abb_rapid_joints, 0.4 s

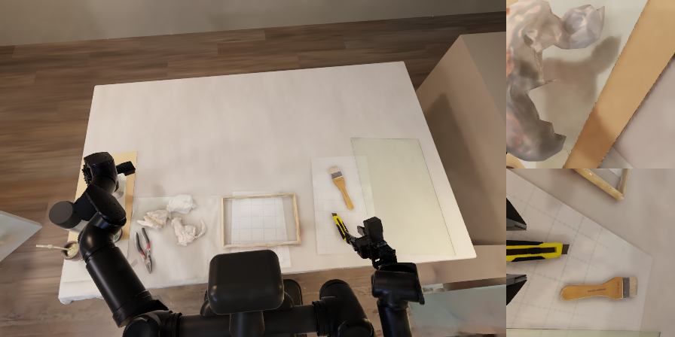R joints 51 -23 -49 -152 -26 66 34, 243 -402 94, 62 17 -76, 26 -97 0, 45. L joints 87 145 27 -44 45 30 -60, 482 583 42, -21 35 -91, -86 -52 -1, 92. Camera 63 -27 1184, 40 -2 -92, -8 -100 -1
T_ROB_R: MoveAbsJ [51.0,-22.7,-48.6,-151.7,-25.5,65.8,34.3], vmax, fine, tool0;
T_ROB_R: g_MoveTo 45.1;
T_ROB_L: MoveAbsJ [87.2,144.5,26.6,-44.2,44.8,29.8,-59.8], vmax, fine, tool0;
T_ROB_L: g_MoveTo 92.2;

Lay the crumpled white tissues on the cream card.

T_ROB_R: g_MoveTo 45.6;
T_ROB_L: MoveAbsJ [95.1,147.1,28.9,-35.2,45.9,26.8,-60.0], vmax, fine, tool0;
T_ROB_L: g_MoveTo 69.8;
